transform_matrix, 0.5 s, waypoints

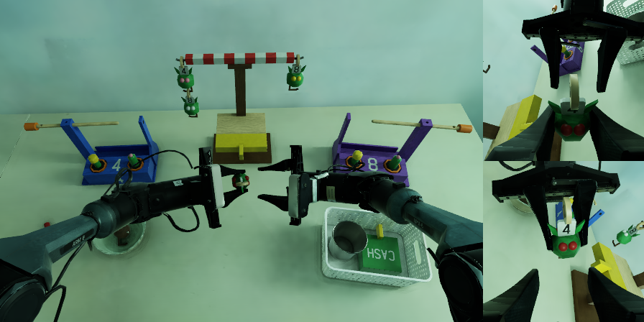R 361 -53 173, 29 88 -37, 80 -1 60, 53. L 360 2 181, 40 -83 -38, -79 -11 -60, 36. Camera 16 -12 766, 56 1 -83, 0 -100 -2
right matrix: -0.527 0.798 0.294 0.361 0.470 -0.014 0.882 -0.053 0.708 0.603 -0.368 0.173; gripper: 0.053
left matrix: -0.463 -0.789 0.404 0.360 -0.543 -0.108 -0.833 0.002 0.700 -0.605 -0.379 0.181; gripper: 0.036

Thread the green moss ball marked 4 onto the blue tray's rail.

right matrix: -0.242 0.761 0.601 0.358 0.546 -0.405 0.733 -0.087 0.802 0.506 -0.318 0.185; gripper: 0.054
left matrix: -0.136 -0.734 0.665 0.402 -0.596 -0.476 -0.647 0.081 0.792 -0.484 -0.372 0.175; gripper: 0.029
